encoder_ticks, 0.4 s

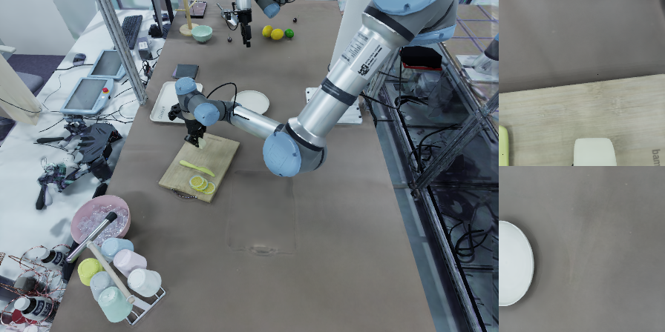R joints 49 -74 105 -70 137 48, 449 -267 174, -9 34 -93, 23 -90 -36, 87. L joints -52 -128 -71 -105 -124 -23, 638 319 65, 0 0 -100, -43 -90 0, 29. Camera 380 1120 1014, 3 -58 -81, -100 -4 0
2605,1202,3245,1254,3608,2598,87,1454,597,1241,857,633,1788,29

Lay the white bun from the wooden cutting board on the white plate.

2605,1202,3245,1254,3608,2598,88,1451,599,1237,861,632,1790,29
